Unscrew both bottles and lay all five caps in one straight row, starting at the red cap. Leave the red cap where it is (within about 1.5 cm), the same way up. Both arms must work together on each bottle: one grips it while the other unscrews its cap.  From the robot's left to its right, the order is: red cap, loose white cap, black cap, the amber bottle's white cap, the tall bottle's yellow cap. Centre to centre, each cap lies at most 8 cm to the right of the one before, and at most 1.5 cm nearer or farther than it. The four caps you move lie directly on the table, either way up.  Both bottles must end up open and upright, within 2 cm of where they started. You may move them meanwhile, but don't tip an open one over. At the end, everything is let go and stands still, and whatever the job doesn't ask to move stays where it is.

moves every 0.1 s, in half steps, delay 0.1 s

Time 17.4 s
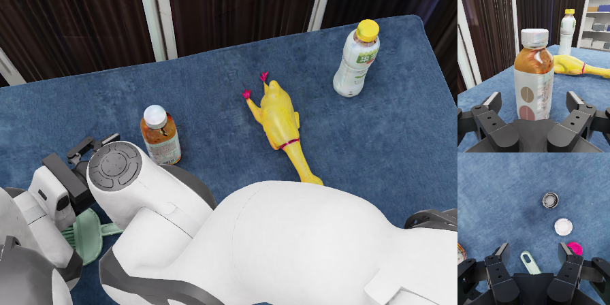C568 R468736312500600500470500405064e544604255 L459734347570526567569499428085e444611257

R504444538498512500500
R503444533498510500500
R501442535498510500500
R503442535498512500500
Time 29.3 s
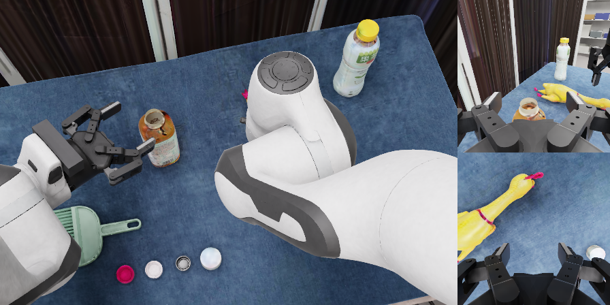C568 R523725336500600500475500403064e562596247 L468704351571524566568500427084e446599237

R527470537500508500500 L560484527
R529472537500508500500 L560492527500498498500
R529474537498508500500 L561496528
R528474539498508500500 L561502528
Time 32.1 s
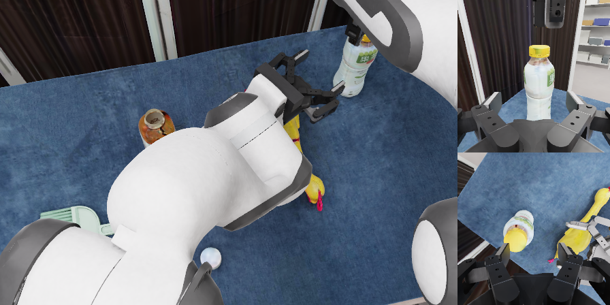C568 R565698391500600500439500421064e569609273 L552719384572518566568500426084e476628265

R509498514500502500500 L516510510
R508498512 L514506509
R510500512500504500500 L517510508
R508500512 L515510507
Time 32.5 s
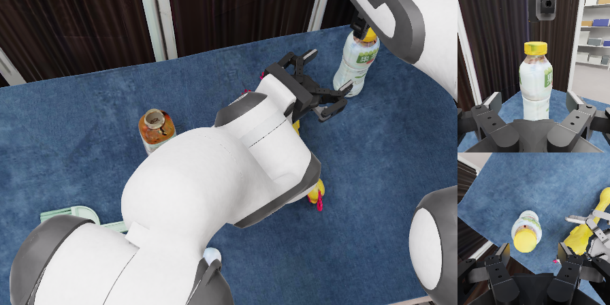C568 R566698394500600500438500422064e570611276 L555721386573517566568500426084e478632267

R506500510 L511508506
R506500510 L513508505
R508500510500502500500 L513508505
R505498507 L509506504e494510509
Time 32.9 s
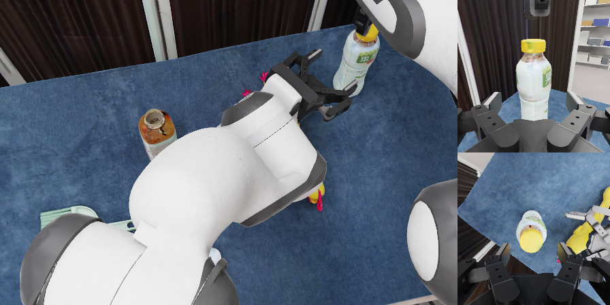C568 R568698396500600500437500422064e570613277 L557722387573517566568500426084e479634268

L502504502e490506508
hold
hold
L504502499
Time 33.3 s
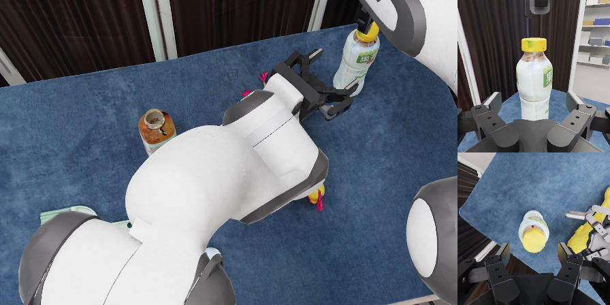C568 R568698396500600500437500422064e570613278 L557722387572517567568500427084e478635269

hold
hold
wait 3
R500512500 L517506516
R500524500 L532512534
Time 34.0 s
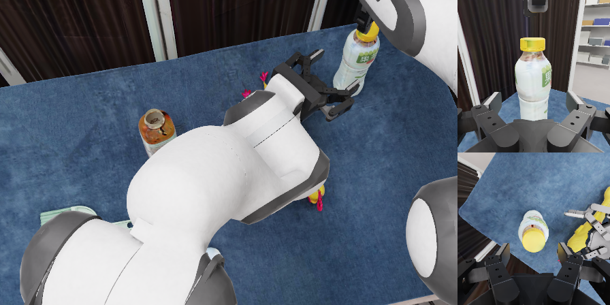C568 R568698396500600499437500422064e570613278 L558723388572517567568500427084e480638269

R500534500 L546516545
R500532502 L547514545
R500524500 L541508538
R500520502 L534506532
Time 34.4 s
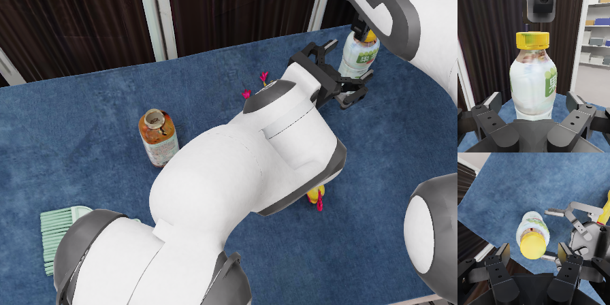C568 R568704396500600499437500422064e570614279 L567726396572517567568500427084e483648272

R500520502 L517504518500500500460
R500522502 L506502510500500500460
R500514500502500500460 L500500500500500500460
R502506500502500500460 L500498498500500500460
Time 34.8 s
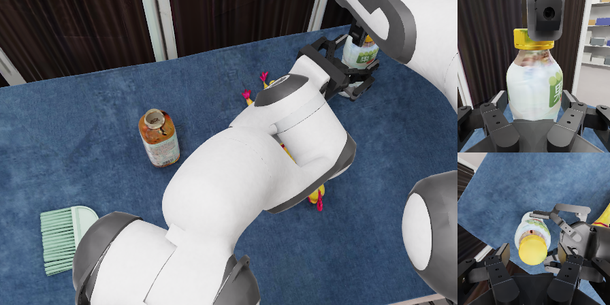C568 R568708396500600499437500423061e570615280 L569726399572517567568500427061e485653273

R500500500500500500460 L500500498500500500460
R500500500500500500460 L500500498500500500460
R500500500500500500460 L500500498500500500460
R497502497500500500464 L502498500
